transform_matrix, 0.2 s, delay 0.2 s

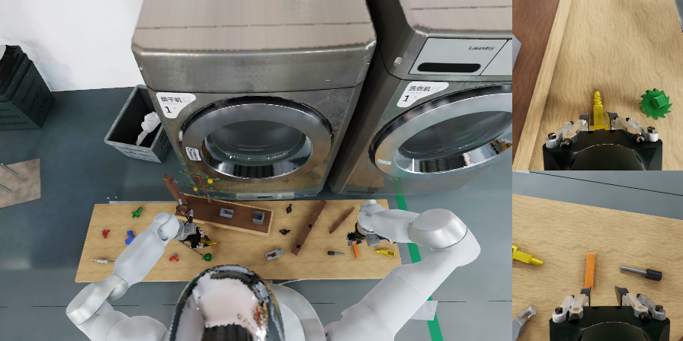R 367 -445 172, -7 -1 -100, -15 99 0, 34. L 405 196 122, 1 -40 -92, -100 2 -2, 24. Camera 41 -41 1491, 47 1 -88, -3 -100 -2
right matrix: -0.986 -0.151 -0.066 0.367 -0.151 0.988 -0.009 -0.445 0.066 0.001 -0.998 0.172; gripper: 0.034
left matrix: -0.023 -1.000 0.011 0.405 -0.915 0.017 -0.402 0.196 0.402 -0.019 -0.916 0.122; gripper: 0.024

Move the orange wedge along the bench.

right matrix: -0.992 -0.103 -0.065 0.364 -0.103 0.995 -0.006 -0.456 0.066 0.001 -0.998 0.167; gripper: 0.035
left matrix: -0.022 -1.000 0.010 0.405 -0.916 0.017 -0.401 0.196 0.401 -0.018 -0.916 0.122
